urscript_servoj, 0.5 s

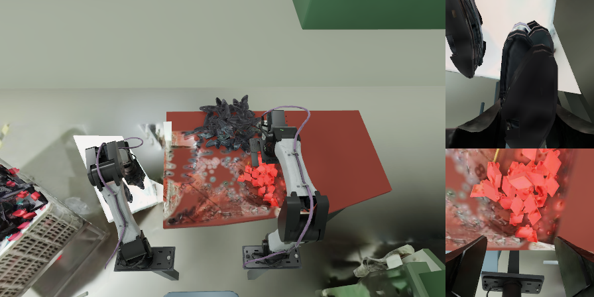R joints 1 87 77 -60 -2 -5, 306 -224 160, 33 3 -94, 10 -99 0, 84. L joints 19 138 76 -17 -2 -14, 376 360 -133, 17 9 -98, 55 -83 2, 37. Camera -141 -41 969, 54 -2 -84, -2 -100 1
servoj([0.0143, 1.5198, 1.3418, -1.0535, -0.0268, -0.0844]) # right
rq_move(9) # right
servoj([0.3371, 2.4042, 1.3237, -0.2945, -0.0325, -0.2469]) # left
rq_move(146) # left

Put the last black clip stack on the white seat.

servoj([0.3611, 2.6105, 1.3945, -0.1084, -0.0081, -0.2084]) # left
rq_move(255) # left
